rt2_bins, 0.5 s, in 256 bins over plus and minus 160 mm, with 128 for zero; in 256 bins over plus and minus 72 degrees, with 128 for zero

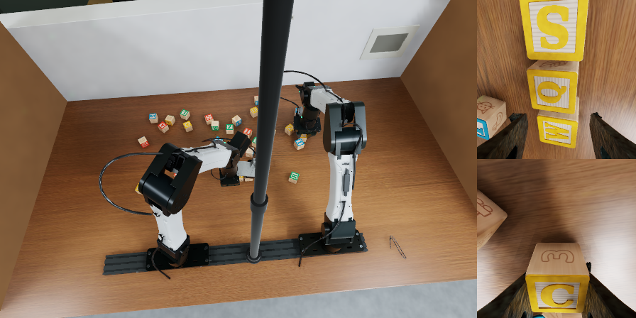R 438 -252 23, 0 0 -100, -14 -99 0, 30. L 277 62 29, 20 0 -98, -98 0 -20, 56. Camera -172 47 920, 51 -2 -86, -8 -100 -2

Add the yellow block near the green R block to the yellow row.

0 127 133 182 128 122 133 224 132 161 149 98 133 125 113
